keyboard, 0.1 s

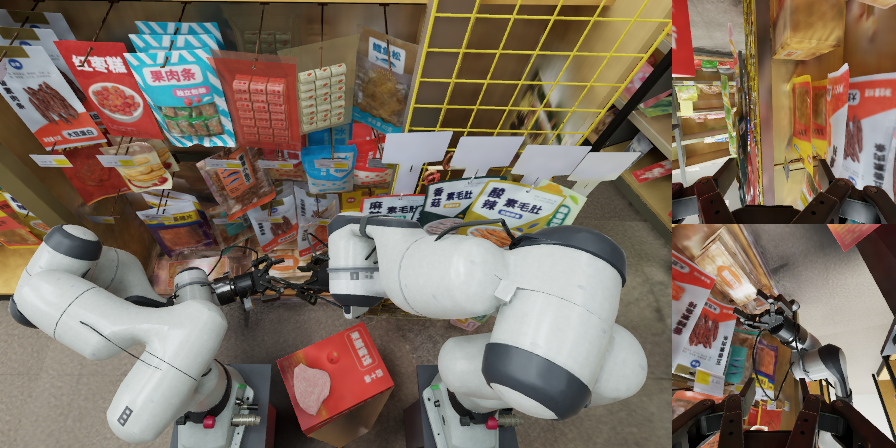R -88 971 414, -70 66 26, -34 0 -94, 50. L -139 1196 532, 95 -2 32, -32 0 95, 88. Camera 1682, 1 86 51, 100 -1 0

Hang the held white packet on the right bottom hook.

R> x1 L> x1
